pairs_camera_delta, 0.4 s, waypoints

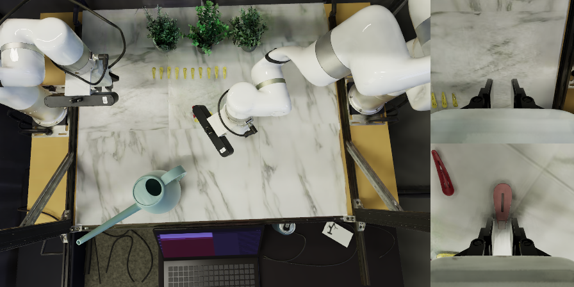R 67 -61 978, 0 17 99, 55 82 -15, 19. L -338 -174 885, 0 17 99, -100 3 -1, 23. Camera 967, 0 -17 -98

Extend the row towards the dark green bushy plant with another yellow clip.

R: position x=-5 y=-5 z=-32 rotation rx=-0.1 ry=-2.4 rz=-12.2 grip=+6 | L: rotation rx=-0.1 ry=+0.0 rz=-0.1 grip=+1
